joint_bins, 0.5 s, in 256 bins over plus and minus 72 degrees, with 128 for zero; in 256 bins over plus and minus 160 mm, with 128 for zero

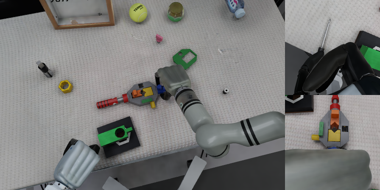R joints 55 -110 22 -90 -17 74 -62, 408 -62 13, -4 49 -87, 100 8 0, 28, tips -16 97 108, -33 123 135, -29 87 77, -41 86 60, -60 81 54. L joints -36 -84 33 -105 86 87 77, 250 215 66, 20 3 -98, 49 -87 7, 33, tips 17 93 114, 42 119 139, 36 84 80, 49 85 63, 64 81 53. Camera 154 62 770, 31 -8 -95, -22 -98 0

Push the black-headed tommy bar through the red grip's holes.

128 128 128 128 128 128 128 0 128 128 128 128 128 128 128 128 128 128 128 128 128 128 128 130 127 135 137 137 129 138 82 128 128 128 128 128 128 128 128 128 128 128 128 128 128 128
